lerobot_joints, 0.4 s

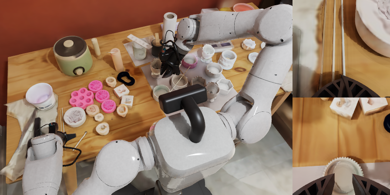R joints -119 65 108 -107 89 8 48, 380 -97 178, 0 43 -90, 100 0 0, 20. L joints 161 -34 -144 -124 -71 44 2, 314 432 11, 57 -4 -82, -6 -100 0, 3. Camera -187 190 931, 52 -18 -83, -33 -94 0
{"right_j1.pos": -118.5, "right_j2.pos": 65.1, "right_j3.pos": 108.5, "right_j4.pos": -107.1, "right_j5.pos": 89.3, "right_j6.pos": 7.8, "right_j7.pos": 47.8, "right_grip.pos": 23, "left_j1.pos": 161.3, "left_j2.pos": -34.3, "left_j3.pos": -144.1, "left_j4.pos": -124.2, "left_j5.pos": -71.3, "left_j6.pos": 43.7, "left_j7.pos": 1.7, "left_grip.pos": 3}

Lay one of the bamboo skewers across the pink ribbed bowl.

{"right_j1.pos": -118.5, "right_j2.pos": 65.1, "right_j3.pos": 108.5, "right_j4.pos": -107.1, "right_j5.pos": 89.3, "right_j6.pos": 7.8, "right_j7.pos": 47.8, "right_grip.pos": 23, "left_j1.pos": 160.8, "left_j2.pos": -35.2, "left_j3.pos": -146.2, "left_j4.pos": -125.3, "left_j5.pos": -71.7, "left_j6.pos": 46.7, "left_j7.pos": 1.3, "left_grip.pos": 0}
